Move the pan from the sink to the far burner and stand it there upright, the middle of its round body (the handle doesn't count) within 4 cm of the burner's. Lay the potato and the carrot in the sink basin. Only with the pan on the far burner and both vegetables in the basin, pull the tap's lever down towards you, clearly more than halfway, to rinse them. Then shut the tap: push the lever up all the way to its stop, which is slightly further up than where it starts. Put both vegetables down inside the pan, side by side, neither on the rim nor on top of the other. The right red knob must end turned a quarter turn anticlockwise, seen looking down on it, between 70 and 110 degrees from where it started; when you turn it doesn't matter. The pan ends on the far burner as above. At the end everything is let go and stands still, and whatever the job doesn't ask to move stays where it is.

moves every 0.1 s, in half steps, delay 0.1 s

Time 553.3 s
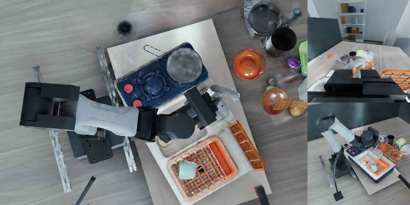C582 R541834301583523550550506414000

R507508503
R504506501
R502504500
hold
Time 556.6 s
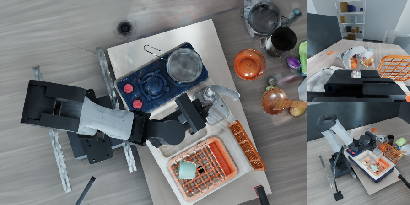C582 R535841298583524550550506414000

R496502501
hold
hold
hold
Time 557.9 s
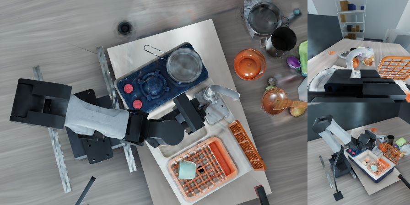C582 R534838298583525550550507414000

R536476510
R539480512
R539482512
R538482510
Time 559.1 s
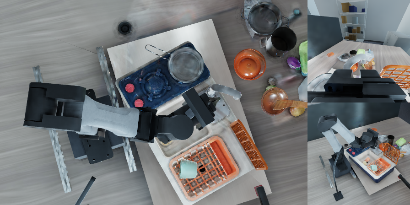C582 R541837300583523552552505415000

R513510504
R511516504
R509518505
R505518505501504506500
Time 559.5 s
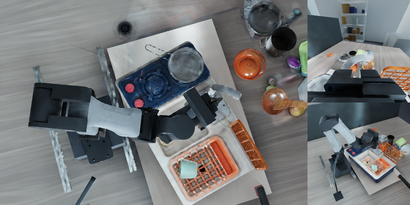C582 R542837300583521551552504415000

R503518504501504506500
R501518504501504508500
R501518506503502508500
R499516506503502508500
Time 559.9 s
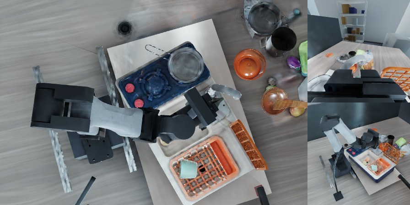C582 R542837300583521551552503414000

R499516506503502508500
R499516504501502508500
R497514505501502506500
R497512505501500506500
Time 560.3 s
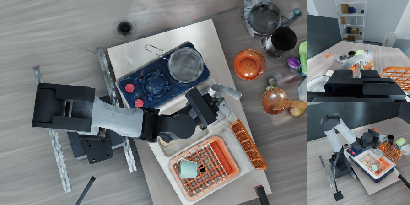C582 R543838300584521550550504414000

R497514505501500506500
R497510505
R497500507
R497496507
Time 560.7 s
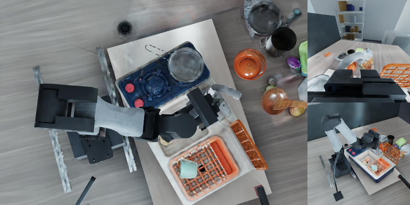C582 R543840300584524548548505413000

R497496507
R497496505
R497496505
R497496505
R497496505
R497496505
R497496505
R499496504
R499496506
R499496506
R497496505
R497496505
R494496503
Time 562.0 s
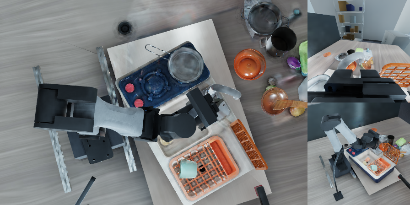C582 R542840300584524548548505413000

R492498499
R489498498
R489500496
R488500492
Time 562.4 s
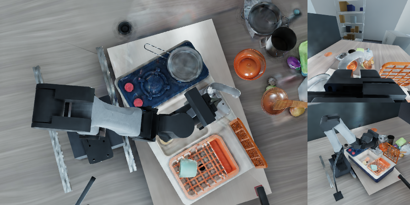C582 R541840300584524549549506413000

R488502490
R488502488
R490504488
R489504486
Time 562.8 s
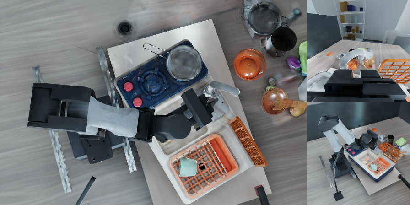C582 R539840300584524550550506413000

R489506486
R491504485
R494502487
R496500487
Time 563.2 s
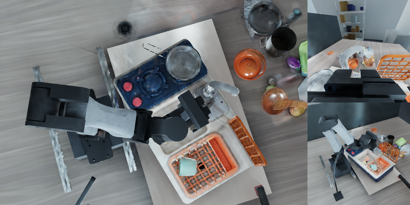C582 R537842299583524550550507414000

R498500486
R500498486
R502496487
R504496487
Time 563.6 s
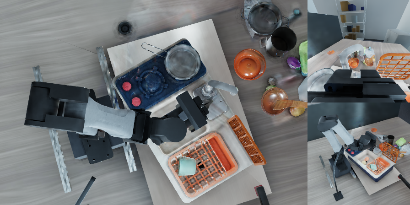C582 R536842300583524551551507414000

R504496485
R506496485
R504496489
R506498489
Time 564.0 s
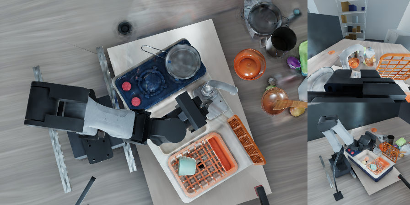C582 R536842300582524552552507415000

R506498489
R504498489
R505500491
R507500491
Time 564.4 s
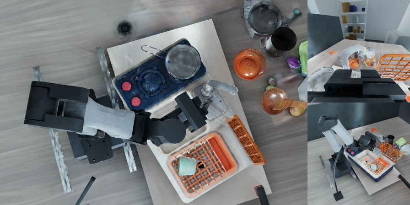C582 R535842299582523552552507415000

R505502491
R505502491
R505502491
R505502491
R503502493
R503502495
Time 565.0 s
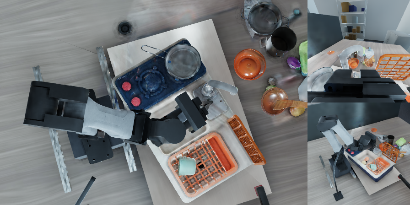C582 R536842299583523551551506414000

hold
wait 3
R498500498
R493498497
R487494494
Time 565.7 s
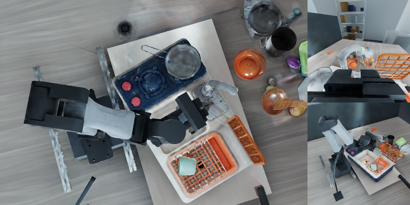C582 R536842298584524549550506413000

R481490493
R477484496500496500514
R474484500500494500506
R481486505500494500505
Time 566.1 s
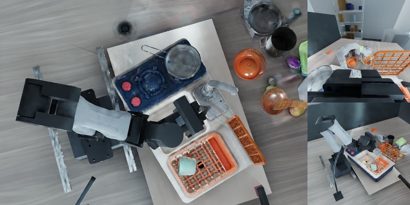C582 R533841295584526548547507412010

R488488512496494503506
R489492518494496511515
R497486519490498512505
R515470518485500505500
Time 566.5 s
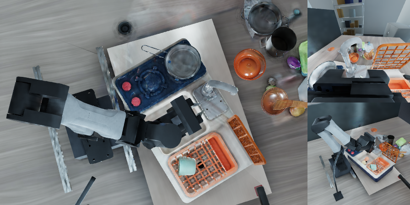C582 R528845297580536548547512413016

R524462512486502498500
R522466508487502498500
R519470503491502495500
R519468503495500493500
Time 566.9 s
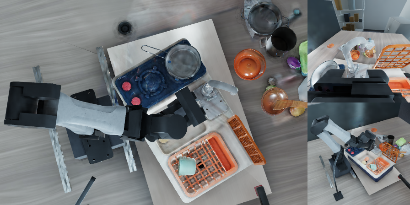C582 R529844298579543545546509412016

R517468503496498490500
R515468508498498490500
R514470508499498492500
R511474506499498492500
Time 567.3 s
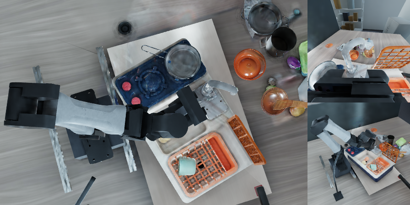C582 R530842298580542544546506411016

R507482505
R503494504
hold
hold
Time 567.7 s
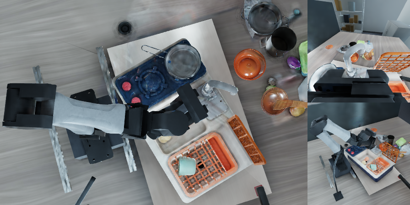C582 R531840298580540544546505412016

hold
R500502502
R502504502
R507506505
R511510506
R512514508502500502500
R511516506
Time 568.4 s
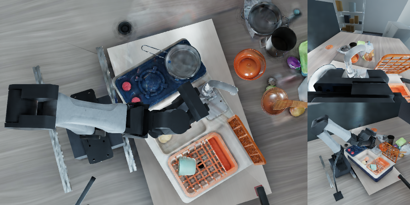C582 R532841300580539545547504412016

R507514505
R505516505
R507516507504502501500
R505516507
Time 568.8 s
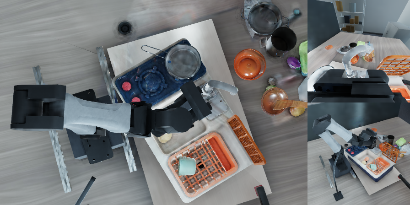C582 R535841301581538545548503412016

R501520504503502506500
R494522503503502508495
R494518501503502506495
R494514501503502504495
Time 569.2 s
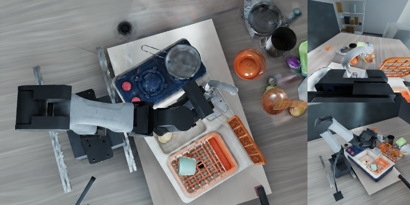C582 R535842301581537545548504412009

R494514499503502506495
R492516499501502506495
R493516497501502504496
R493516497
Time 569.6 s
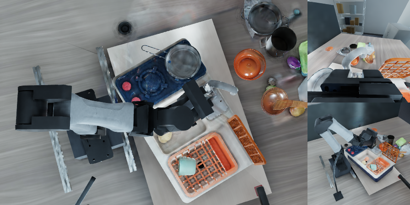C582 R536841302581537546548505412005

R493516497
R491516497499502504507
R491516497
R491514497
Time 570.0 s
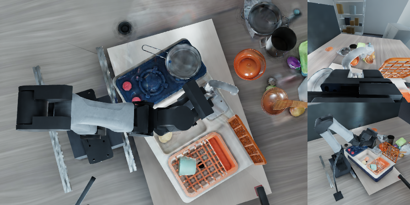C582 R536841302581536546548505412005

R491514497
R491514497
R491514497
R491514497
R491514497
R491514497
R491514497
R491514497
R491514497
R491514497
R491514497
R491514497501500504500
R491516495502500500500
R491518495504500499500
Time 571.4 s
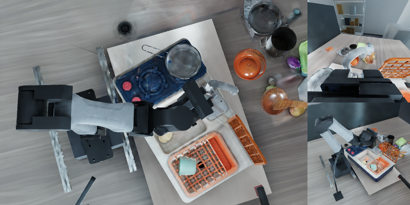C582 R536841302582535546548504412005

R489520498506500499500
R489520496506500499500
R489520494506500501500
R486522492504500501500
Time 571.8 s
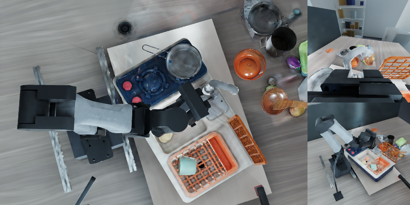C582 R536842302583529547548504413005

R486522490
R485522486
R485522484503502506500
R485522482501502506500
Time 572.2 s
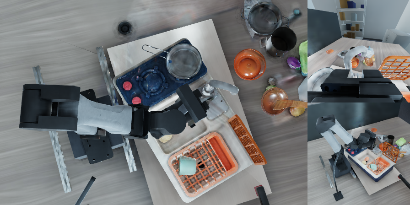C582 R535842302583526549550504413005

R484522480501502506500
R486520480501504506500
R487520482499504506500
R489518484499504506500
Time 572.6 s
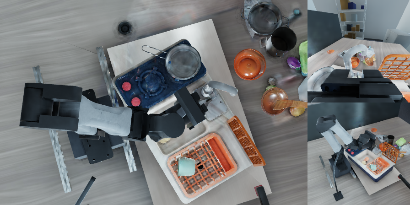C582 R535842301583526550550505414005

R491516483499504504500
R491516483499504504500
R491516485499504504500
R494514487497504505500
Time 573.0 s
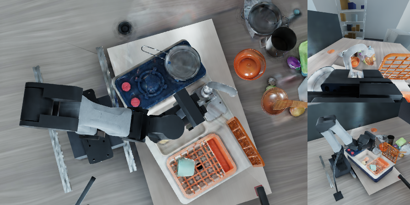C582 R534843300583526550550507414005

R496510490496504503500
R498508490
R499506492
R499504494
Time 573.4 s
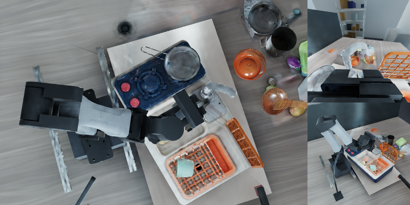C582 R533844299582527550550506414005

R501504494
R501502494
R501502494
R501502496
R501502496
R501502496
R501502496
R501502496
R501502496
R501502496
R501502496
R501502496
R501502494
R501500492
R500500490500506502500
R500498488498506502500
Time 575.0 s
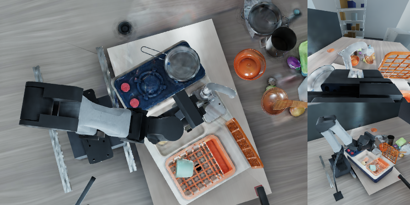C582 R533844299583528549550506413005

R502496487498506502500
R505492491
R509488494498504502500
R511484496496502503500
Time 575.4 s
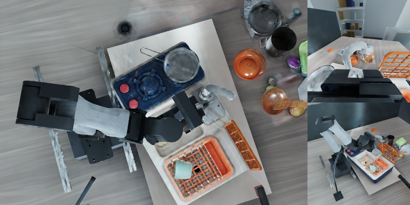C582 R532844298583529547548506412005

R514480498
R516478499
R517478503
R517478503
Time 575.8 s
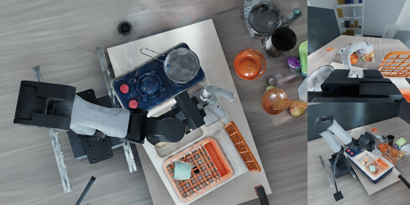C582 R532844298582532547547507412005

R519476503
R519476503
R519478503
R519478503
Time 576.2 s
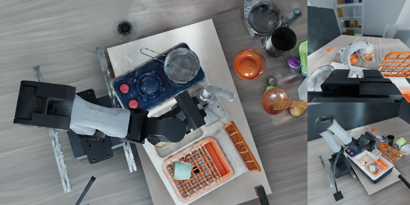C582 R532844298582533547547508412005

R517478503
R517478503
R517478503
R517478503
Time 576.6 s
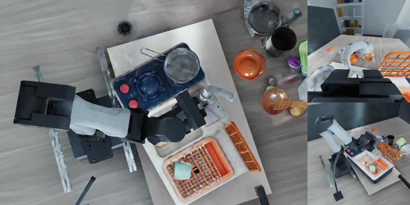C582 R532844298582533546547508412005

R517478503
R517478503
R517478503
R517478503
R516478501
R516478501
R516480501499500494490
R515480504
R513484502499500494496
R508488501499500494496
R506492501499500494496
R502498500499500494496
hold
R500500500
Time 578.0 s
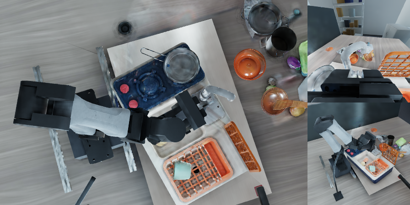C582 R532844298582533546547507412005

R500500500499500496514
R502500500499500496511
R502500500500500498510
R500488512503492493500
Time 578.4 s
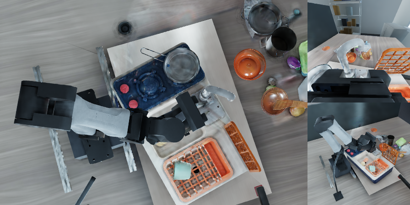C582 R532846296583535543544506410015

R502486512503492493500
R502486512503492493500
R502486512501494496500
R501488508501494496500
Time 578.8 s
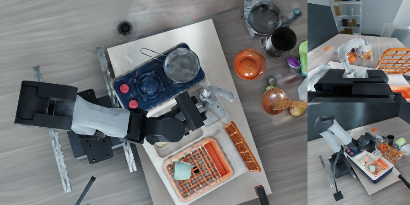C582 R532846296584534543544506410015

R499490508501494496500
R493492505503494495500
R488496502505494493500
R480502501505492495500
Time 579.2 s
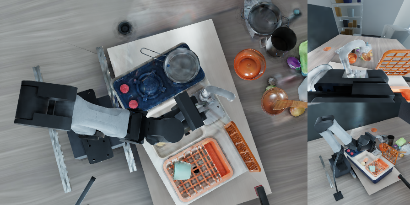C582 R532845296584532544545505411015

R474508500506492497500
R476510502505492495493
R478510504505492493493
R482516503505494495491
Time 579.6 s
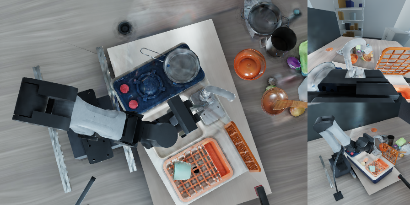C582 R530845296584525548549505413005

R488524500504498499495
R487526506505496503500
R488524510507496505500
R490516510505496505500
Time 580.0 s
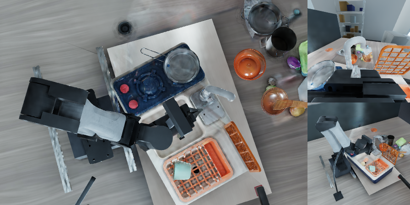C582 R530847294585522548548503412000

R490514510505496507500
R489510508505496505500
R489510508505496505500
R489510508505498505500
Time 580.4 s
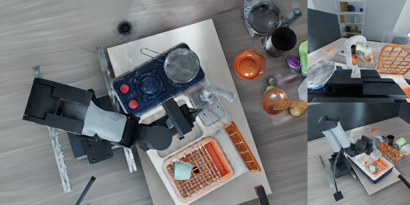C582 R529847295585522548549503413000

R491510508505498505500
R493508507505498505500
R497504505
R497502505
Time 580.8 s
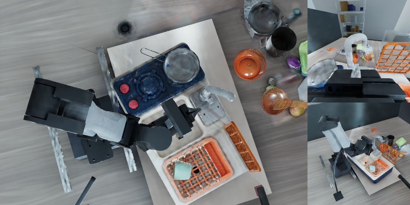C582 R528848295584523549549505413000

hold
hold
hold
hold
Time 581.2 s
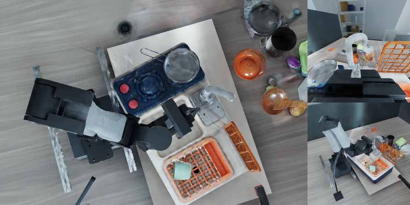C582 R528849295584523549549506413000

R502500500
R502502500
R506504501
R510504500
R511504504
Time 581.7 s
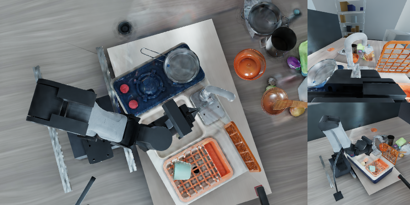C582 R529849295584523549549507413000

R515500504
R517492505
R519486503
R522476500
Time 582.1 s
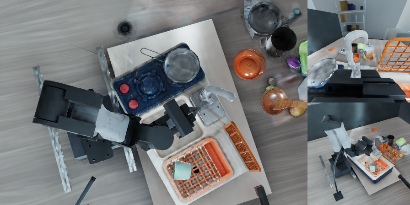C582 R528851297583524550550509414000

R524468496497502494500
R526458496494502491500
R528452495494502489500
R530448497494502489500
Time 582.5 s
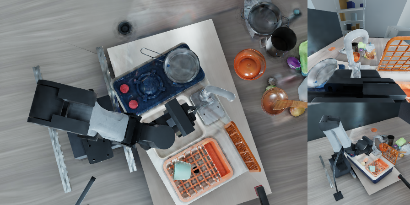C582 R528850297582527550549510414000

R532450497496502489500
R532450497496502489500
R532452497496502490500
R532454499496502489500
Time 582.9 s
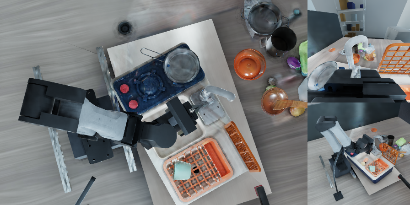C582 R529847297582527550549510414000

R534454498496502489500
R532458499496502489500
R533454501494502487500
R533454501494502487500
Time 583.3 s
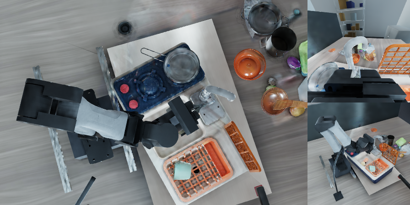C582 R529847297582528549548511413000

R532452499495500485500
R532454499495500485500
R530454499495498485500
R530454499495498485500
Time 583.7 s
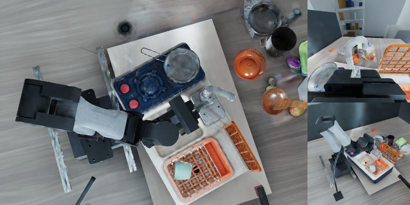C582 R530846298583528549548510413000

R526460500496500487500
R514480498497500492500
hold
R495510497
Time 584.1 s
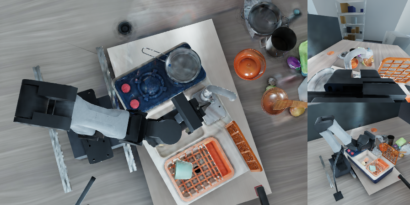C582 R534840298584523550550506413000

R495510497
R496510499
R496508499
R496508499
R496508499
R496508499
R496506501
R496506501
R498506502
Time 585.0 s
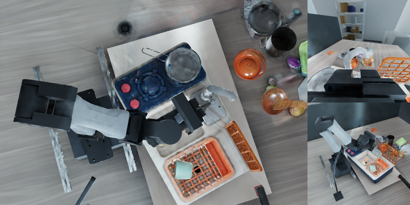C582 R534840298584523549549505413000

R500504502
R503506504
R505506503
R507502505
